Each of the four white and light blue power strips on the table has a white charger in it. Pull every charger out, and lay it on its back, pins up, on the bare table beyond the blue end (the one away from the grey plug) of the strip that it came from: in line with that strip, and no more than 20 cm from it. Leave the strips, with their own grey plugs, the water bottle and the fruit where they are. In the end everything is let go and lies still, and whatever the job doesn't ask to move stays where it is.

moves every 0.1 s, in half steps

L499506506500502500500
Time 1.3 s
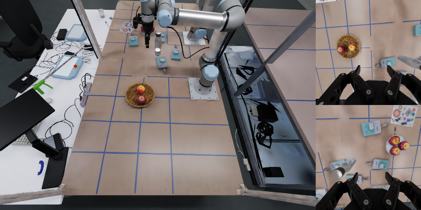C561 R498682590505600504504496600088 L484670473498600499505501600088

L499522518506510501500
L501548540511520501500
L506578567518534501500
L513610595525548503500
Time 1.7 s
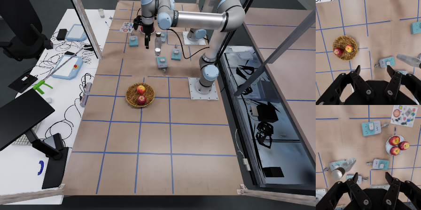C561 R498682590505600504504496600088 L484675477498600503512497599088

L524638622532562505500
L540660645540574509500
L561678664546584512500
L585686676551592515500
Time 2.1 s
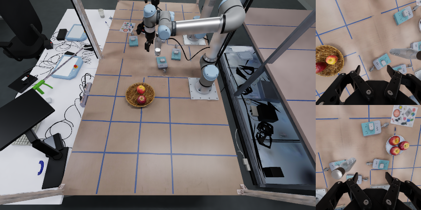C561 R498682590505600504504496600088 L488693493499598519540483590088

L573644639540572514500
L596642641542574517500
L621640644546578522500
L653644654554588529500
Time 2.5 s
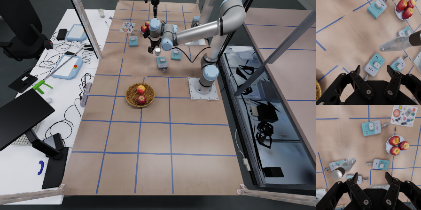C561 R498682590505600504504496600088 L499712511501593537568472568088

L629612622543570525500
L654604620548574528500
L673594615549574532500
L701588615554578536500
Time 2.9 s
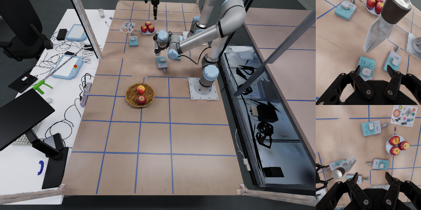C561 R498682590505600504504496600088 L517726527506584554589471536088

L723576608558578540500
L732560596560576542500
L728542578557568542500
L714526561553560540500
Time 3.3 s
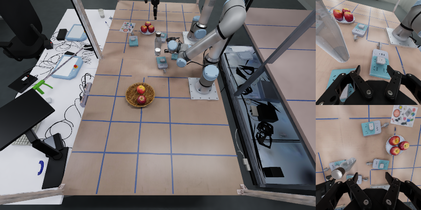C561 R498682590505600504504496600088 L544734539513570570598482500088

L689512546546550535500
L656502534537540530500
L614498521528528521500
L574496512517518515500
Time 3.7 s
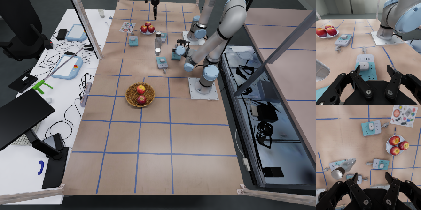C561 R498682590505600504504496600088 L562735543517560578598495482088

L542498507510510510500
L521498504507506505500
L510498502
L504498502
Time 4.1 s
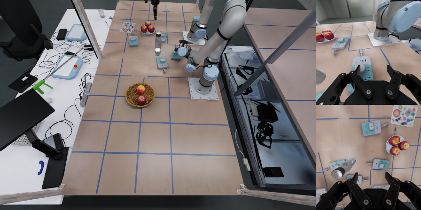C561 R498682590505600504504496600088 L567735544519558580597500477088

hold
hold
hold
R516500487
R563504457502502506500
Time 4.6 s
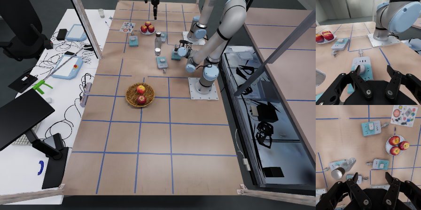C561 R498682590505600504504496600088 L568735544519557580597500477088

R630514419502506512500
R701530386502508519500
R677528404503508516500
R720546403501508520500
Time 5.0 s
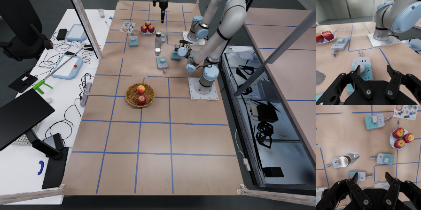C561 R517685579499600505507495600088 L568735544519557580597500477088

R744566414498510522500
R699556435497508518500
R709572447495508519500
R692576464494508518500
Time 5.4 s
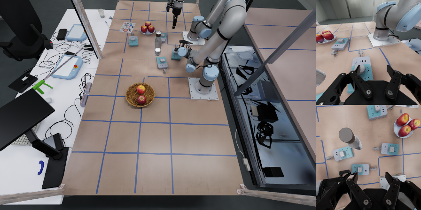C561 R540691570492600504511496599088 L567735544519557580597500477088

R660568476494506515500
R615552487495504509500
R569534493497502505500
R536518497
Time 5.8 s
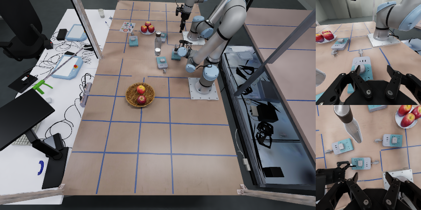C561 R558698567487599502513500599088 L567735544519557580597500477088

R517508499
R507504499
R503502500
hold
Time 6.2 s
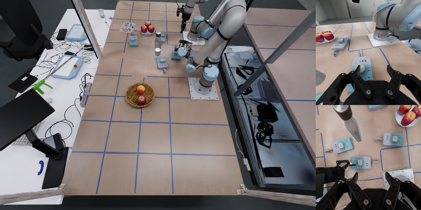C561 R560699567487599502513500599088 L567735544519557580597500477088

hold
hold
hold
R498510494500500500480 L497502497500500500480
R497520490500500500480 L495502497500500500480
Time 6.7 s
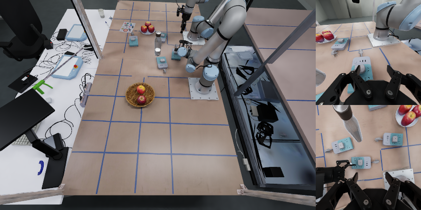C561 R560699567486599502513500599088 L567735544519557580597500477088

R496530485500500500480 L491504495500500500480
R496538483 L488506494
R495542481500500500489 L487506493500498500494
R495544481 L485506494
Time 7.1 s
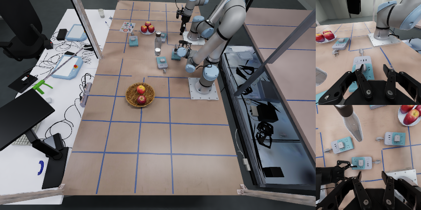C561 R559703565486599502513500599069 L566735543519557580597500477068

R494544479 L485506491
R494544479 L484506493
R494544479 L484506493
R494544479 L485506494
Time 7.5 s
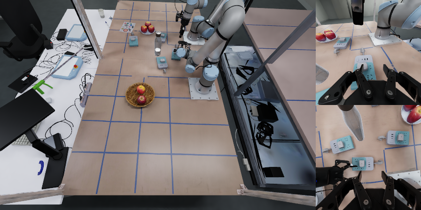C561 R558709563486599502513500599068 L564736542518557580597500478068

R495546481 L487506493
R495546481 L487506493
R495546481 L487506493
R494544479 L485506491
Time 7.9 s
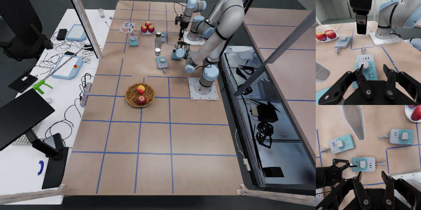C561 R558714560486599502513500599068 L562736542518557580597500478068

R494544479 L484506493
R494544479 L484506493
R494544479500498500500 L485506494
R494544479 L485506494
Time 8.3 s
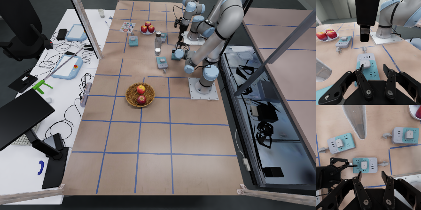C561 R557719558486599502513500599068 L561737541518557580597500478068

R494546479 L487506493
R495546481 L487508493499498498500
R495546481 L487508493
R495544481 L487508493
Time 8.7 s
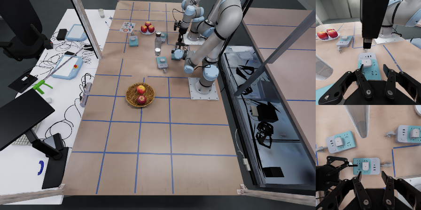C561 R556725555486599502512500599068 L559738540518557580598500478068

R496544480 L484508493
R495544478 L484508493
R494544479 L484508493
R494546479 L485508494
